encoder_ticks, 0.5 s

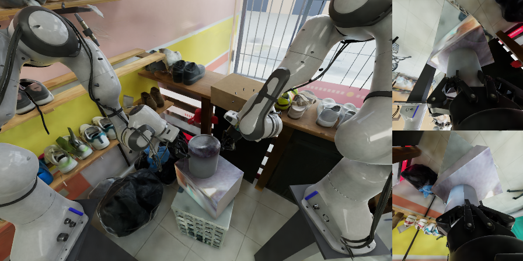R joints -6 38 38 -152 0 195 -74, 324 -151 -44, 2 42 -91, -99 -9 -6, 0. L joints -10 46 -32 -140 13 201 41, 316 29 -46, 3 -53 -85, 100 8 -1, 61. Camera -235 0 624, 73 -3 -69, -6 -100 -2
1978,2480,2478,316,2047,4270,1211,0,1931,2568,1689,453,2195,4333,2515,61

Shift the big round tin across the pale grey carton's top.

1975,2481,2468,320,2041,4283,1202,0,1923,2595,1695,475,2208,4355,2530,61
